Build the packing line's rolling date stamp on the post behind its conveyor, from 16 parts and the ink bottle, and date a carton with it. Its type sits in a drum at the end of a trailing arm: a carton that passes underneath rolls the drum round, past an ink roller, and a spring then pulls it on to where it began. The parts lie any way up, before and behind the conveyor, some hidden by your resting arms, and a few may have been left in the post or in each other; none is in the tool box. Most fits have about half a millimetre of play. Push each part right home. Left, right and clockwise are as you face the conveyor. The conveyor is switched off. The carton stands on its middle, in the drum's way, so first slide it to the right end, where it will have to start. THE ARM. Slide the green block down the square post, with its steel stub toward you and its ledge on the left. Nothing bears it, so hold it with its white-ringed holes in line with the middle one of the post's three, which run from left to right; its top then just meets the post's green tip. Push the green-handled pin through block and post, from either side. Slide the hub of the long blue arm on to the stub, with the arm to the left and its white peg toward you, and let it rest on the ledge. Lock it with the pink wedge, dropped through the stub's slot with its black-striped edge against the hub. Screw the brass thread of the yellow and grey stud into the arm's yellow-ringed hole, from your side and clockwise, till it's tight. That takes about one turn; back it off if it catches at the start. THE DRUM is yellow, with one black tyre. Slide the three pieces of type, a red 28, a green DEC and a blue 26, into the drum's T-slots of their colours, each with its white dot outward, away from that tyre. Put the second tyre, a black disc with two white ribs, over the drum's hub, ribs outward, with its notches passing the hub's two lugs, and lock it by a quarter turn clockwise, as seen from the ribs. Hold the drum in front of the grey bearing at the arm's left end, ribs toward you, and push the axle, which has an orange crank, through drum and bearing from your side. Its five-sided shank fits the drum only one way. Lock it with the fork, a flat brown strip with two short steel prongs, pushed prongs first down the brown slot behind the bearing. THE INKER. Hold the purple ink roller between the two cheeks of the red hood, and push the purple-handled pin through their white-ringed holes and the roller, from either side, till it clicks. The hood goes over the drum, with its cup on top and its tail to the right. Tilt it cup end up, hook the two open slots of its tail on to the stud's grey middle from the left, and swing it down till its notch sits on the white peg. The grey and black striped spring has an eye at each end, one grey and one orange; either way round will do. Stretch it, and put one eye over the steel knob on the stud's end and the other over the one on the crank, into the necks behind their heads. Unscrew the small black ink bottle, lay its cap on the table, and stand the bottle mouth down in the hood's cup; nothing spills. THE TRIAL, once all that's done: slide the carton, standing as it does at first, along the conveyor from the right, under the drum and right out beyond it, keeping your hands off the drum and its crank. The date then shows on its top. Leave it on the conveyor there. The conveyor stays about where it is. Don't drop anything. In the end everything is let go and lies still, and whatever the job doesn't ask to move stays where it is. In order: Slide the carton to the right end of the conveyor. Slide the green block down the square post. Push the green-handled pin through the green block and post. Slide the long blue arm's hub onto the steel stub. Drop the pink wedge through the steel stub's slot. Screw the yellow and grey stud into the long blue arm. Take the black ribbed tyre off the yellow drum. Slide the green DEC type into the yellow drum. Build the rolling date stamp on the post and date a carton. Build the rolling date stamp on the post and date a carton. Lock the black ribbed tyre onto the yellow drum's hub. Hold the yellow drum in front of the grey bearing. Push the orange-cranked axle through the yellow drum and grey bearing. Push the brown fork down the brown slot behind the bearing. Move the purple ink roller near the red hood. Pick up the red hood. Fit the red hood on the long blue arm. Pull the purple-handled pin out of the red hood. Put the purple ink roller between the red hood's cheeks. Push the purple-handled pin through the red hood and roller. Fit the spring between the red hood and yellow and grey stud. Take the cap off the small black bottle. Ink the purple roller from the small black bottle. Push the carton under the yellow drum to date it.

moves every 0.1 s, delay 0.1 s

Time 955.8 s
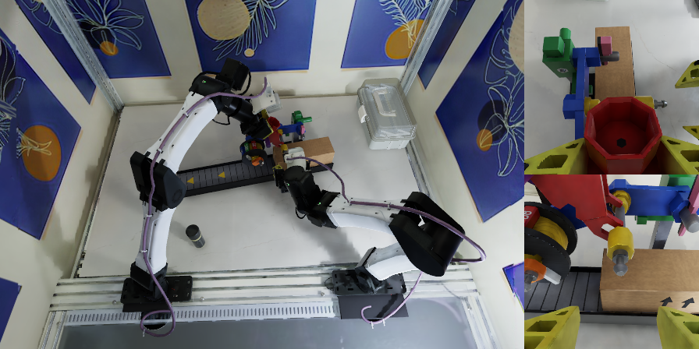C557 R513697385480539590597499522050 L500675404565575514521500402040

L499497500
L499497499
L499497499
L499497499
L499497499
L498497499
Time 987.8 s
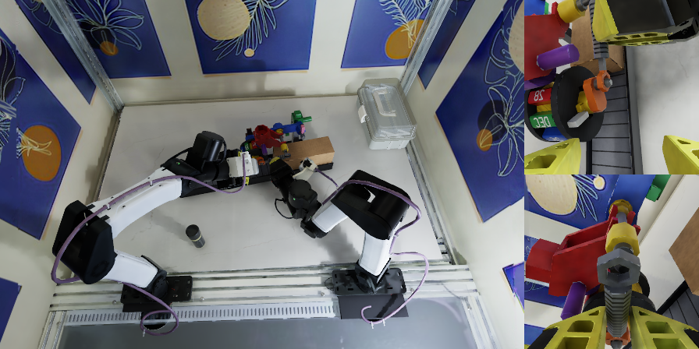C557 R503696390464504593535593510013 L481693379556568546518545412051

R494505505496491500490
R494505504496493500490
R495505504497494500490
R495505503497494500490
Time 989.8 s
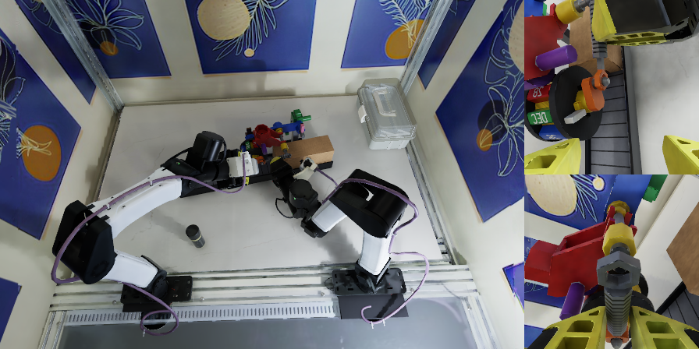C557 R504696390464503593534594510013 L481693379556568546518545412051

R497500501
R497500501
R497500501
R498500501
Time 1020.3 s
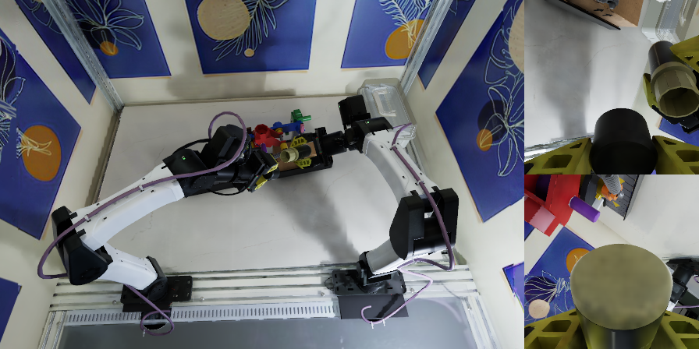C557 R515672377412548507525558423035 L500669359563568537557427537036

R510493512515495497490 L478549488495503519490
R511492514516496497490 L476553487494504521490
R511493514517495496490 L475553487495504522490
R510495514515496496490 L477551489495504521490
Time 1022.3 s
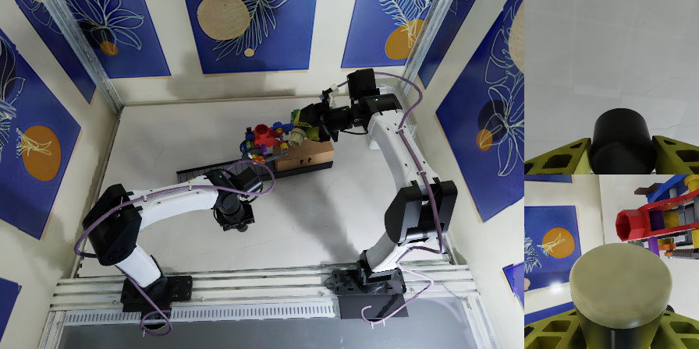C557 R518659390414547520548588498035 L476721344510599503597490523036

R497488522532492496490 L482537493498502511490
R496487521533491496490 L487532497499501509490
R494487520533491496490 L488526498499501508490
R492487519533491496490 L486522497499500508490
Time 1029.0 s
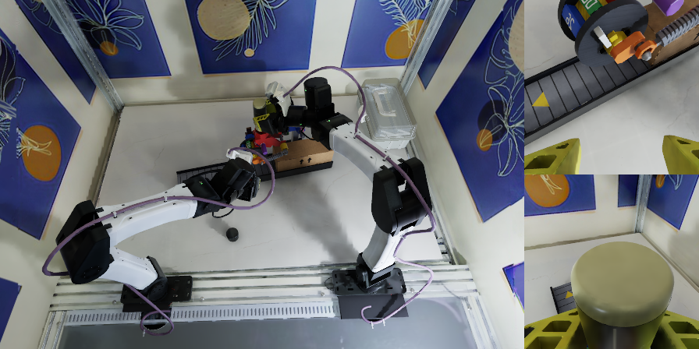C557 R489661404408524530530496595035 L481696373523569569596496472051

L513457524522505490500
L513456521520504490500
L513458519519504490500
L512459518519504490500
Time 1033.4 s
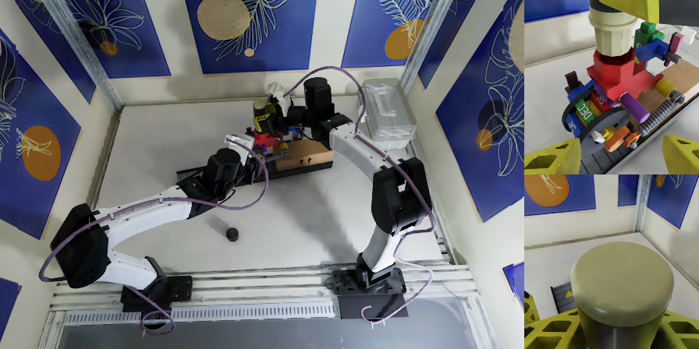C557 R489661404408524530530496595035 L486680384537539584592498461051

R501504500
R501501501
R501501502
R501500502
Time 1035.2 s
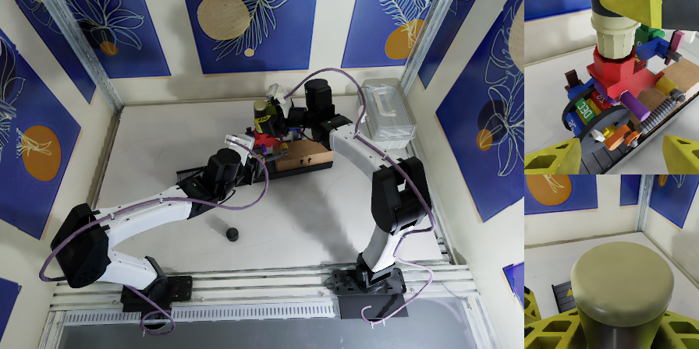C557 R490662404407524528528496596035 L486680384537540584592498461051

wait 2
R500500500
R500501500500499500490
R500502500
R500502500
R499503499
R499504499
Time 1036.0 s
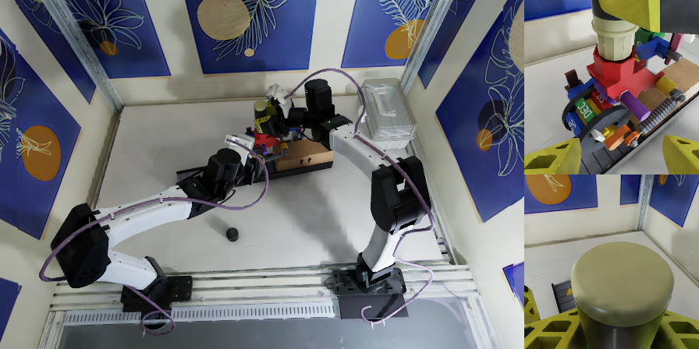C557 R490663404407524528528496596035 L486680384537540584592498461051

R499506499
R499508500
R499507500
R499505500
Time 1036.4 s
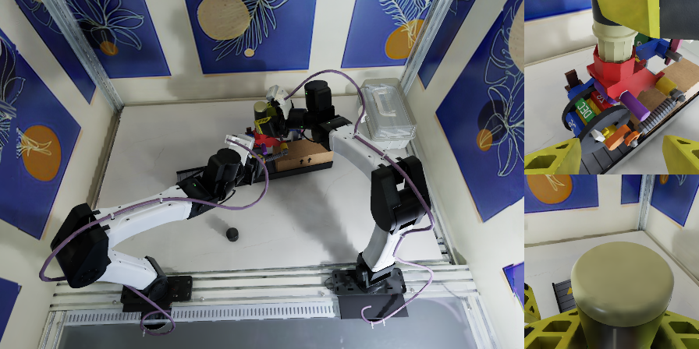C557 R490664404407524528528497596035 L486680384537540584592498461051

hold
hold
hold
hold
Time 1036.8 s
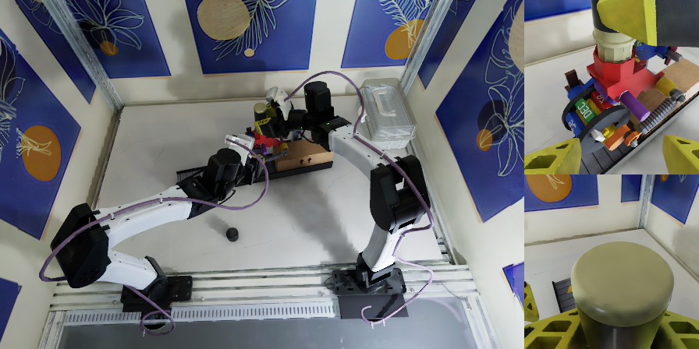C557 R490665404407524528528497596035 L486680384537540584592498461051

hold
hold
hold
hold
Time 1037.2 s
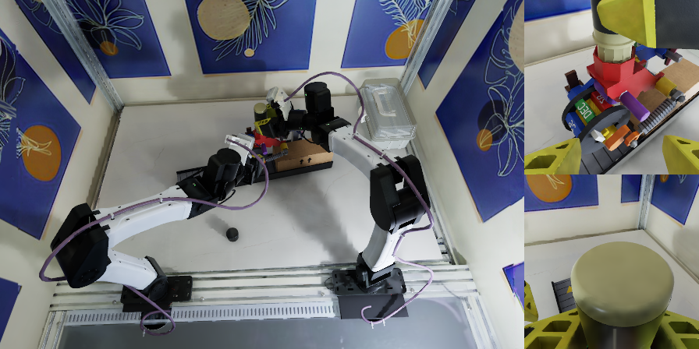C557 R490665404407524528528497596035 L486680384537540584592498461051

R500502500
R500504500
R500507500
R500508500
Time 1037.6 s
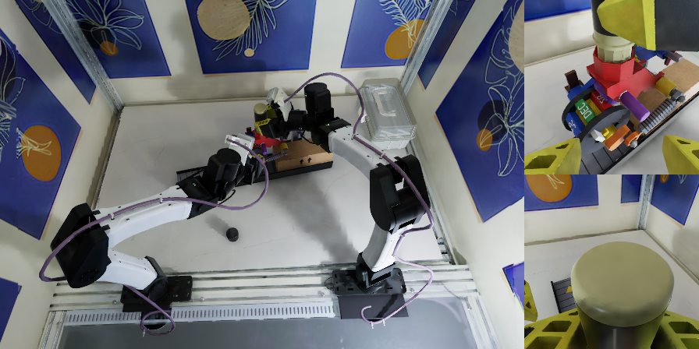C557 R490666404407524528528496596035 L486680384537540584592498461051

R500506501
R500504501
R500502501500500500522
R500502500500500500522
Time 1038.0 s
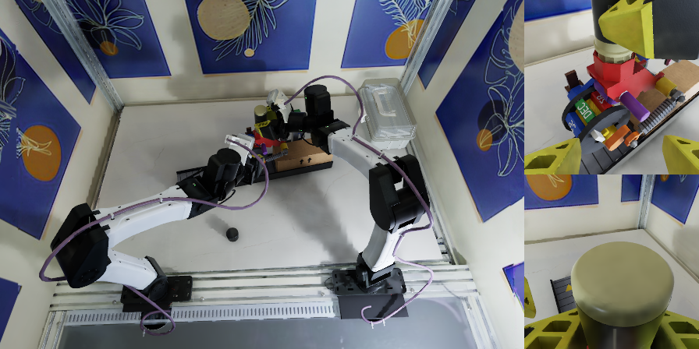C557 R490667404407523528528496596038 L486680384537540584592498461051

R500502500499500500516
R500504500
R500504500
R500504500
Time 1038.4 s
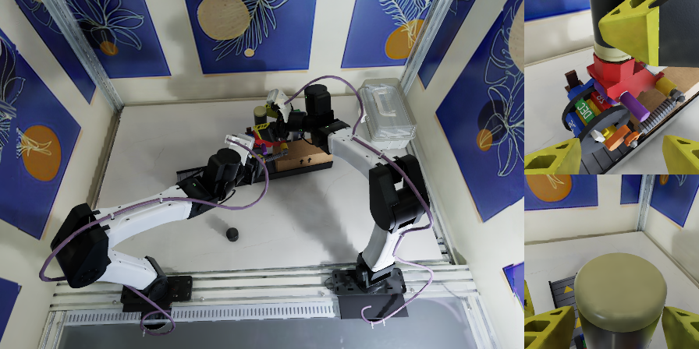C557 R490667404407523528527494596056 L486680384537540584592498461051

R500504500
R500504500
R500504500
R500502499
R500502499
hold
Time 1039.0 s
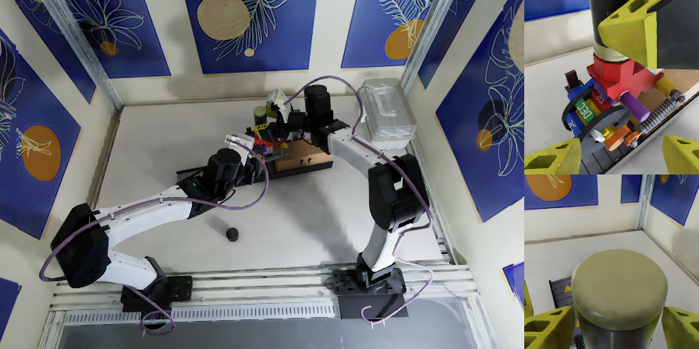C557 R490667404407523528527495596056 L486680384537540584592498461051

hold
hold
hold
hold
hold
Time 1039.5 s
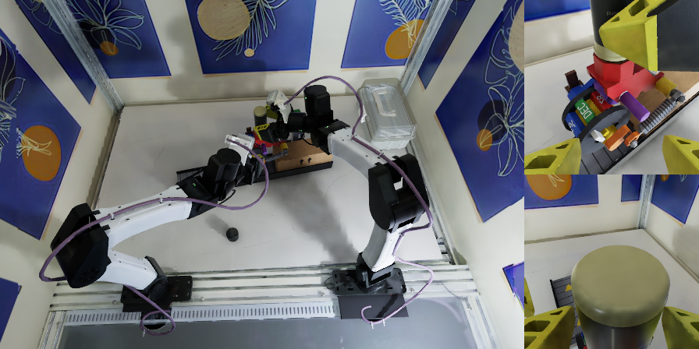C557 R490668404407524528527496596056 L486680384537540584592498461051

hold
R511497497
R521494493
R529491490
R531483485501501499500
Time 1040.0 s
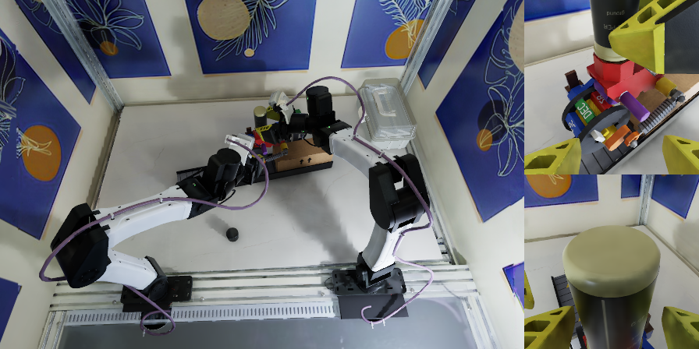C557 R493670404407525527528499596056 L486680384537540584592498461051

R529473481504500499500
R527470478505499499500
R517472480502500496500
R508477482498502494500
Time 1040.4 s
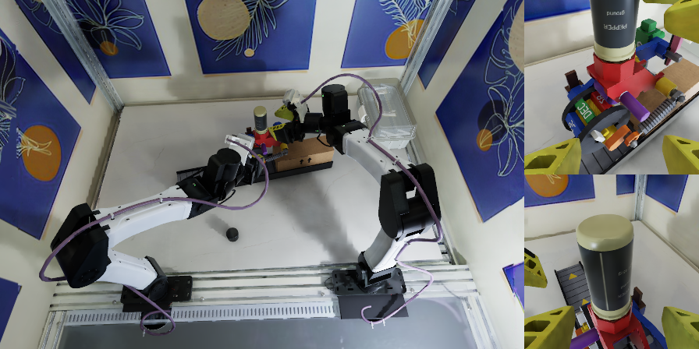C557 R502666402408527529531500595056 L486680384537540584592498461051

R501477485496503492460
R501470490498506491460
R498467492499506489462
R496468493500506488483
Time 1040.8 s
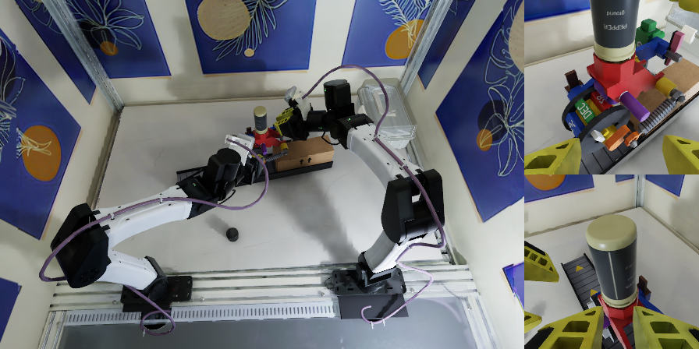C557 R503664399411535529533507594011 L486680384537540584592498461051

R495471494499507488495
R496478496498507487500
R495486498496507486500
R495492500495507485500
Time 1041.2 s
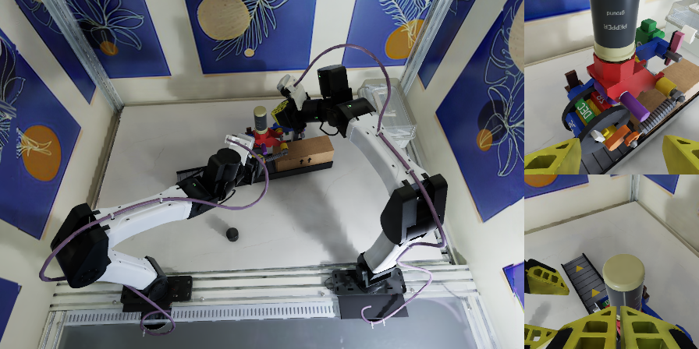C557 R501654398416544532538505592000 L486680384537540584592498461051

R494497501495507484500
R495498500495507484500
R494497503496507485500
R493496506497507485500
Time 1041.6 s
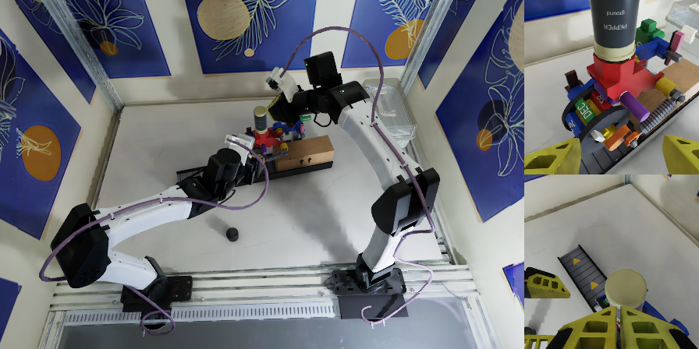C557 R497651399424555533543505590000 L486680384537540584592498461051

R492498508497506486500
R493500507497505488500
R496502504497505489500
R499504502498504491500
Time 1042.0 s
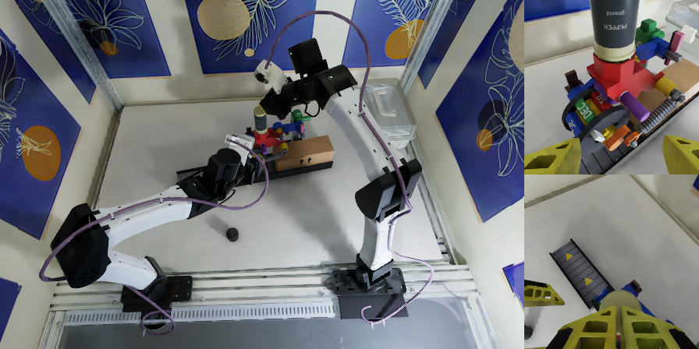C557 R493649402431564534546502589000 L486680384537540584592498461051

R500505500499504493500
R501505499500503495500
R499504501501503497500
R498505503501502497500
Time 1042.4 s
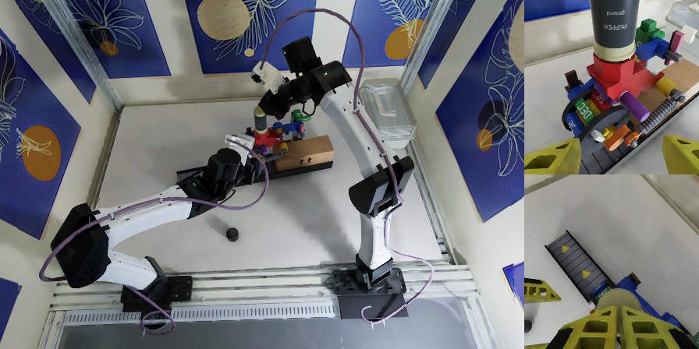C557 R493651402435568534548502588000 L486680384537540584592498461051

R497505502501502497500
R497504502
R497504502
R497503502
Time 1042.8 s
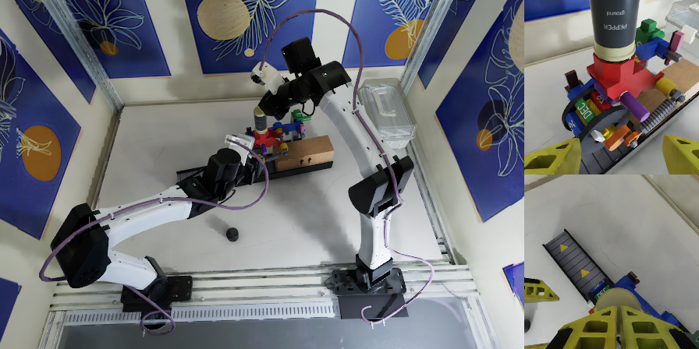C557 R493652402436569534548501588000 L486680384537540584592498461051

R497503502
R497503502
R498502502
hold
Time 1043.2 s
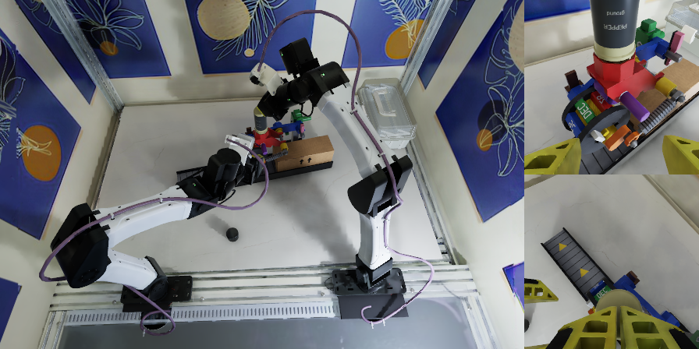C557 R493653402437570535549500587000 L486680384537540584592498461051

R500499502
R500498501
R500498501
R499498500
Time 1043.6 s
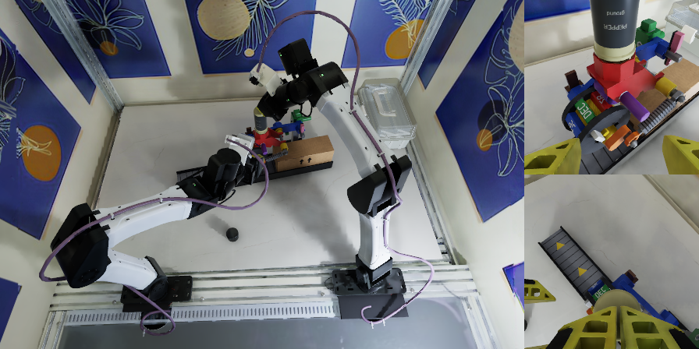C557 R493653403438570536550500587000 L486680384537540584592498461051

R499498500
R499498500
R499498500
R499498500
R499498500
R499498500
hold
R500498501
R500498501
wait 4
R500501500
R500503500
R500505500
R501507499
R502507497
R504511494496500498500
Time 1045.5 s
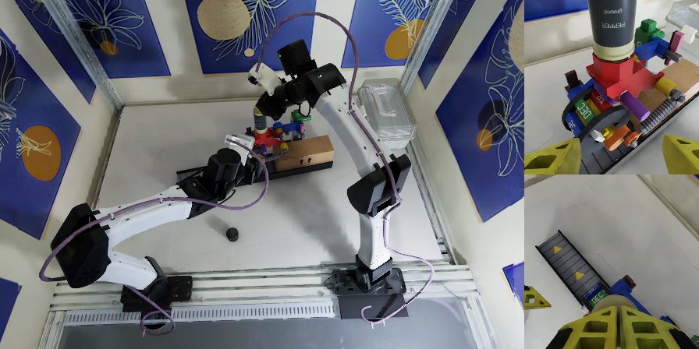C557 R492654405437568537550498587000 L486680384537540584592498461051

R506512491495500497500
R507515491493500496500
R507518490492500495500
R508519490492500495500
R508519490492500495500
R508519490492500495500
R508519490492500495500
R508519490492500495500
R508519490492500495500
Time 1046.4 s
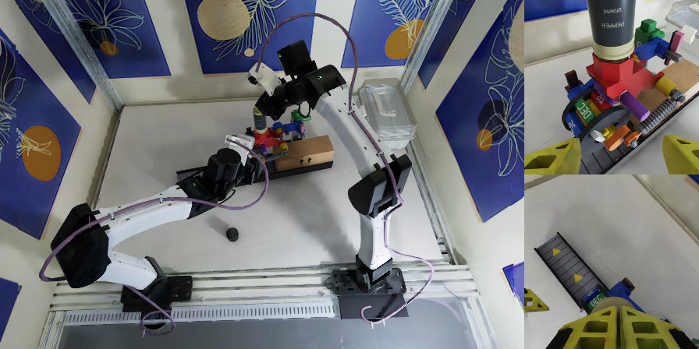C557 R491654405437568538549498587000 L486680384537540584592498461051

R507518491492501495500
R507518491493501495500
R507518491493501495500
R507518491493501495500
R506518493493501495500
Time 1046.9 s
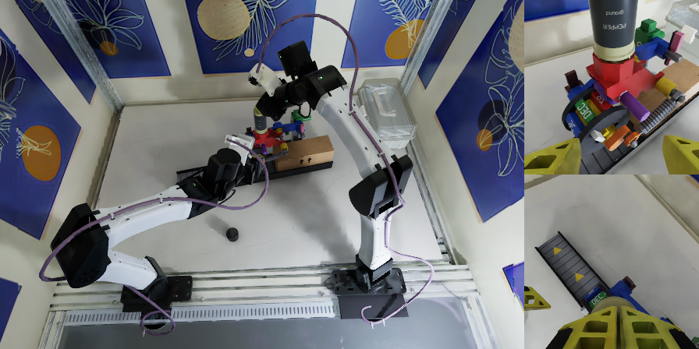C557 R492654404437568537549498587000 L486680384537540584592498461051

R506518493493501495500
R506518493493501495500
R505511494495500497500
R503503496498500499500
R503498495
R503492495
R504484495
R503476497
R502481498
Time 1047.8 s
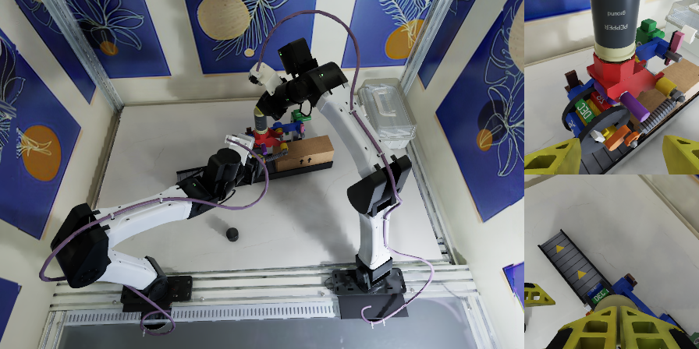C557 R492651403437569536549499587000 L486680384537540584592498461051

R503491496
R503500496
R502500498
R501497500
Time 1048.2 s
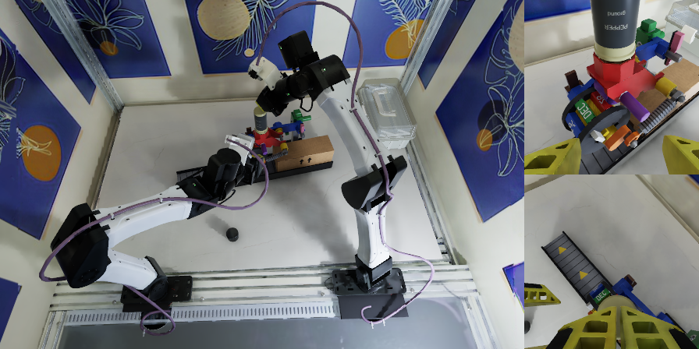C557 R493648403438570536549500587000 L486680384537540584592498461051

R500496501
R500495502
R500495502
R500497501
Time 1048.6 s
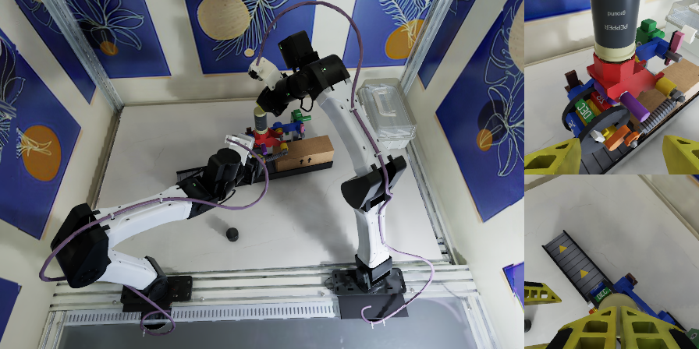C557 R493648403438570536549500587000 L486680384537540584592498461051

hold
hold
hold
R514506502499498497500 L495504502498504504540
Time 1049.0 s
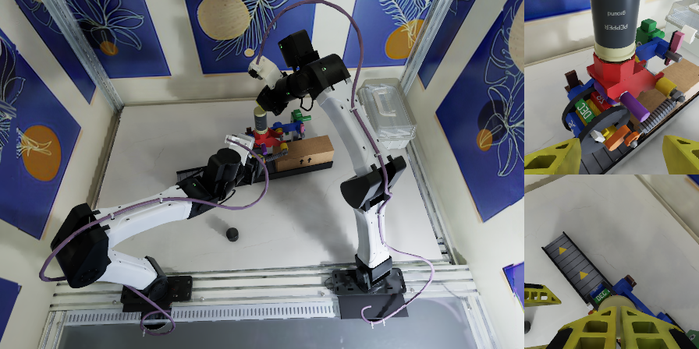C557 R492648403438569536549499587000 L486680384537540584592498461051

R528511504499496494500 L490508504496509507540
R535515504499495492500 L487510504495511509523
R539520505499494492500 L488510502494514510500
R537525502498491492500 L491508499494516510500
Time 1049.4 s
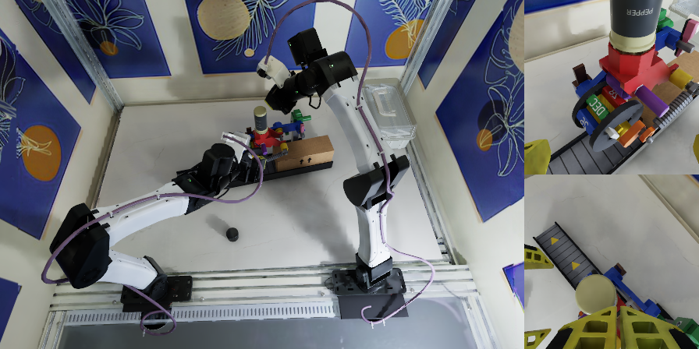C557 R500650405441572536549497587000 L482683387538545581591500458092

R536526499498490492500 L492507498494517510500
R527512496500491495500 L495505496496514509500
R526511495501490497500 L496507495495514509500
R527512494501490497500 L494510495495515510500
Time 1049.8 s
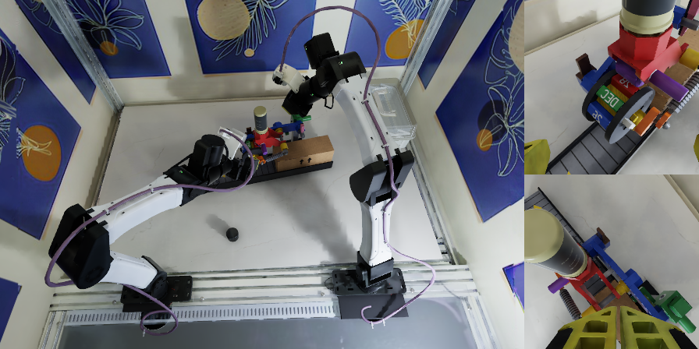C557 R511660409446578530545497589000 L478685389542552574585504448092

R533518496500490497500 L490512498494515511500
R526507496502491499500 L493512498495513510500
R525505495503491500500 L495515496493514510500
R524508494502490500500 L494517496493515511500
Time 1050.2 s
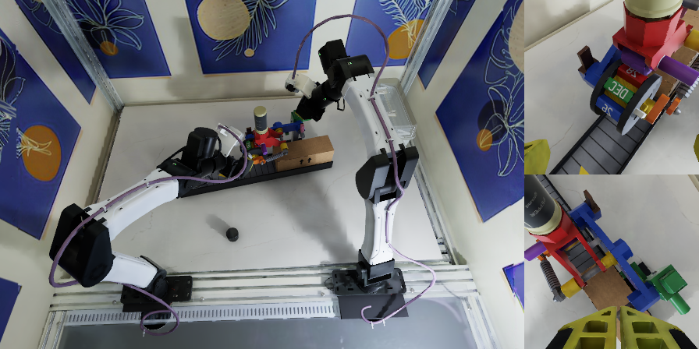C557 R521668411448582525541498591000 L475686390545558568580508440092

R529515494501489500500 L490517498492515512500
R523507495503491501500 L492515496494513510500
R523510495502491501500 L493515494493514509500
R522513495502490502500 L492516493492515509500
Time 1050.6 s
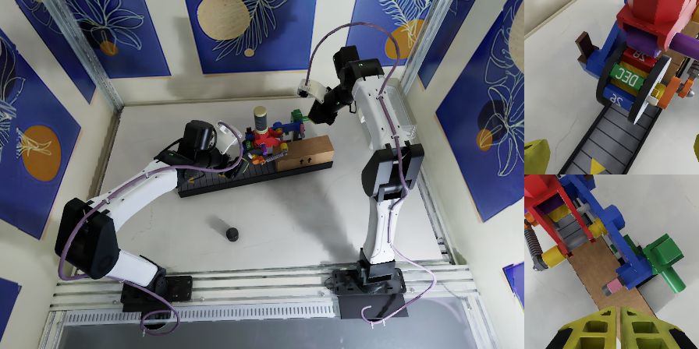C557 R530675412449583521536499593000 L471689392546566560573511433092

R525517496502490502500 L489517496491516510500
R521513497502492502500 L492514494492514508500
R520515498502492503500 L492516492492515508500
R519519499502491503500 L491516490491516508500
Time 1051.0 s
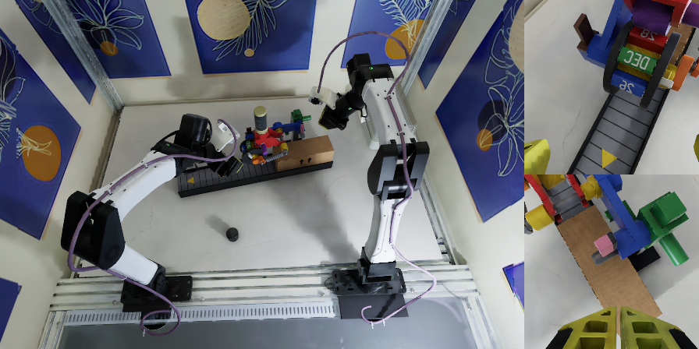C557 R539681412449584518531499595000 L468692393546572552565512425092

R524528499501491504500 L488517493490516509500
R520524500500493503500 L491515492491514508500
R518528501500492504500 L491516489491515507500
R517532500500492505500 L490517488490516507500
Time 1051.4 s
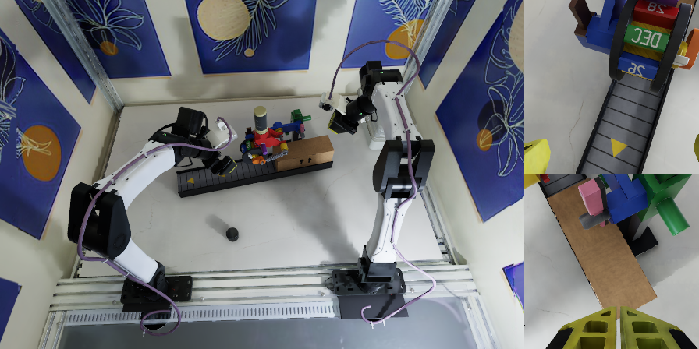C557 R547687412447584516527498596000 L464694395545578544557513419092

R520537499499491506500 L487518490489516508500
R517530499499493505500 L490515490490514506500
R516531501500493505500 L490516487489515506500
R513533499500493506500 L489517485488516507500
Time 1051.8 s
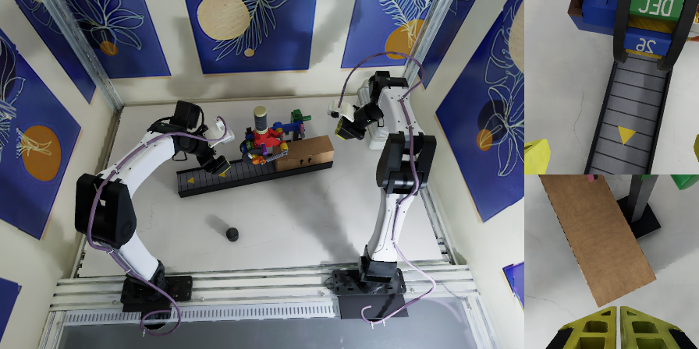C557 R554697414445583514522499598000 L460697397544583535547512413092

R515537499500493507500 L487517487487517507500
R513543502499494507500 L483524487485519509500
R508542503499495507500 L482528485484520510500
R500531502500496506500 L486525482485518508500
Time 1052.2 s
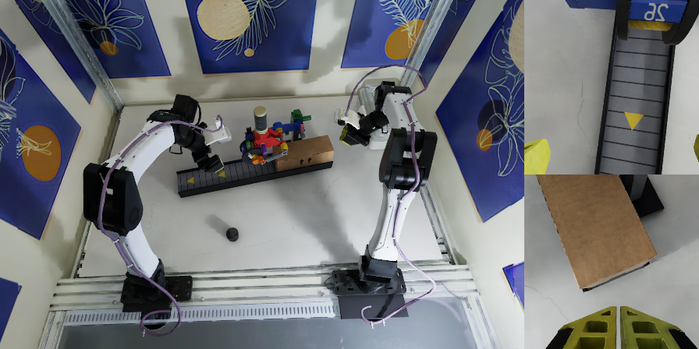C557 R560708415443581512518499598000 L456700399540588524535509407092

R494522500500496505500 L491527479487513505500
R492515500500497505500 L495526478490509503500
R491514500500497505500 L497526480492506502500
R489516498498498505500 L497529481491505501500
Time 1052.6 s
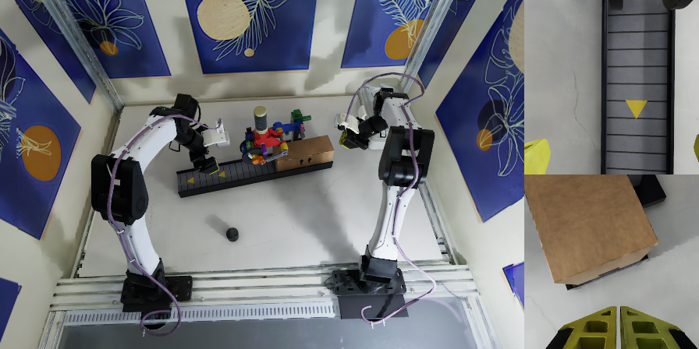C557 R560714417442580512516497599000 L454705399538591516525507404092

R490514495497498505500 L497526482491504501500
R491510494497498504500 L499523486493503500500
R491507493497498504500 L499522487494503500500
R491507492496498504500 L499523487494503500500
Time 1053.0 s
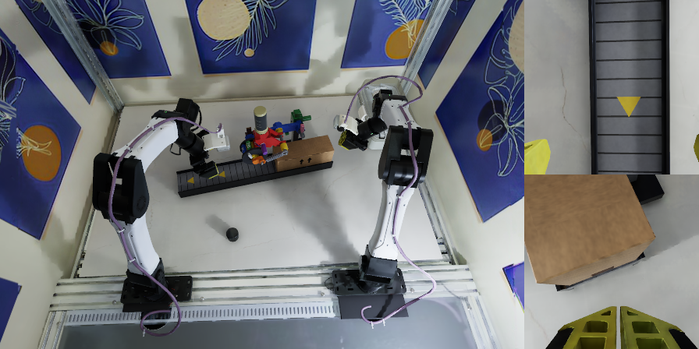C557 R560716418442580513516496599000 L453709397537592513524504403092

R491506492496498505500 L499523488494503500500
R491506491496498505500 L499524488494502500500
R492506492496498504500 L499523487494502500500
R493504493497499503500 L499520487494502500500
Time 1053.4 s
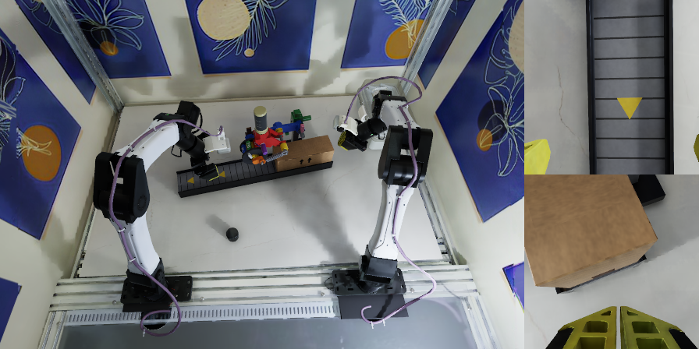C557 R560717418440579512516497599000 L453712397537592513524504403092

R495501495 L499516488494502500500
R497499496 L499514488494502500500
R500498498 L499514487494502500500
R501498498 L499514487494502500500
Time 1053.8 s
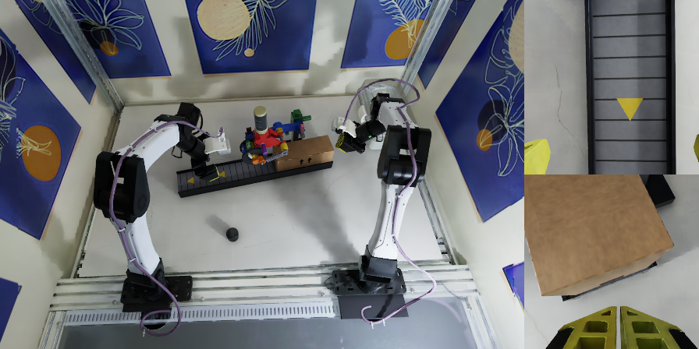C557 R558718417438578510515499599000 L453713397537592513523504403092

R501498498 L499513488495502500500
R501498499 L500508491496502499500
R501498499 L501503495
L501500497
